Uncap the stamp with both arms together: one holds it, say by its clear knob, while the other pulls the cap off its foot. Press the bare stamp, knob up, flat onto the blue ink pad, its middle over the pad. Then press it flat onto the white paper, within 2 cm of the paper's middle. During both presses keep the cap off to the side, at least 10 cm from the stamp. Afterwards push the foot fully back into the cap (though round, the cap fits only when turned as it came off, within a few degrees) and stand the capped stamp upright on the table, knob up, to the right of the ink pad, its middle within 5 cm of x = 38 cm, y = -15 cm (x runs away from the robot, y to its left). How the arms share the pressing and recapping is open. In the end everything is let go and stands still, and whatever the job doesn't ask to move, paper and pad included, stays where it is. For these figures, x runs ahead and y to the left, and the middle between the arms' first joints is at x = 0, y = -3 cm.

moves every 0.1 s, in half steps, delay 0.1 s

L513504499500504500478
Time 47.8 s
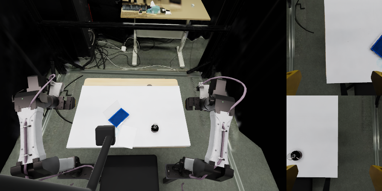C556 R578670351500586551600498503094 L401672351499588548600501500094

L525510497501510498478
L559522493504522498489
L586526491507534497500
L622534483510548495500
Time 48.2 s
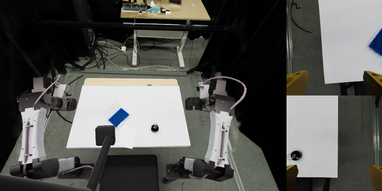C556 R578670351500586551600498503094 L408677350504589546599501489073

L645542481513556491500
L657550477509560489500
L661552474508560488500
L661554474506560487500
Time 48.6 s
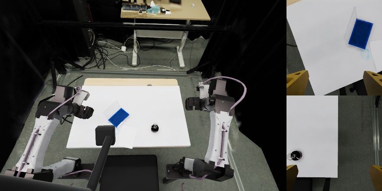C556 R578670351500586551600498503094 L433686348522585547590501456073

L659556473506560487500
L659554471505560489500
L659558471502562489500
L659564471501564491500
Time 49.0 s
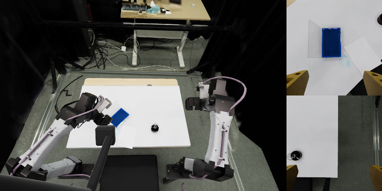C556 R578670351500586551600498503094 L460695345542581540570499429073

L657568470502566494500
L653570472502562494500
L650570477502556494500
L631572484500544496500
